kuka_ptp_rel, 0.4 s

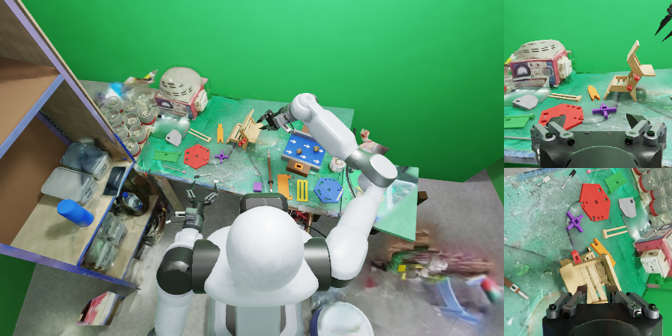R joints 15 57 -43 73 -3 9 -62, 657 -27 210, 32 55 -77, 60 51 62, 27. L joints 102 -76 -33 -129 -9 14 0, 413 214 128, 95 -13 -27, -14 -99 -3, 90. Camera -128 30 1247, 48 -2 -88, -2 -100 1

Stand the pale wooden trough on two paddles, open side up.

R: PTP_REL {A1 4.43, A2 9.10, A3 -2.84, A4 -13.39, A5 -2.78, A6 13.98, A7 -3.10}
R: GRIP(25.7)
